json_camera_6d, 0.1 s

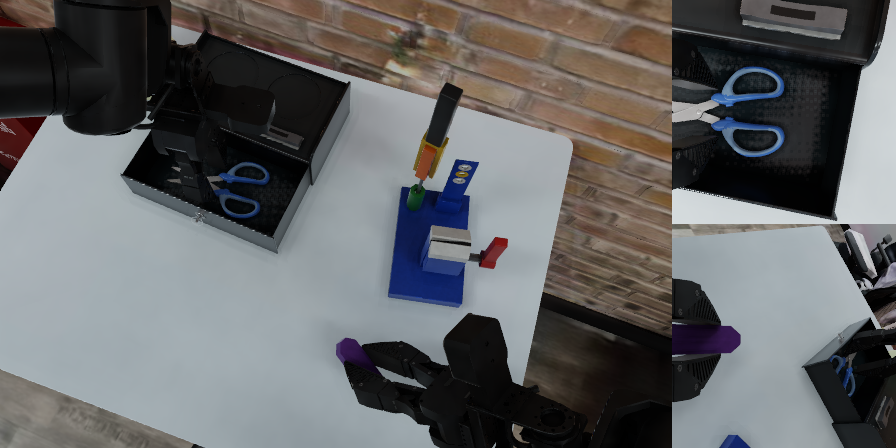R 34 170 683, -66 -10 74, 68 -49 54, 27. L -183 -68 828, 0 38 92, -23 90 -37, 46. Camera 771, 0 -38 -93
{"right": {"position": [0.034, 0.170, 0.683], "rotation": [-0.309, -0.867, -0.391, 0.685, -0.489, 0.541], "gripper": 0.027}, "left": {"position": [-0.183, -0.068, 0.828], "rotation": [0.974, 0.209, -0.090, -0.228, 0.900, -0.372], "gripper": 0.046}}

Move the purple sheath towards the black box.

{"right": {"position": [0.003, 0.136, 0.700], "rotation": [-0.431, -0.838, -0.335, 0.745, -0.540, 0.392], "gripper": 0.000}, "left": {"position": [-0.183, -0.065, 0.838], "rotation": [0.974, 0.208, -0.091, -0.227, 0.901, -0.369], "gripper": 0.046}}
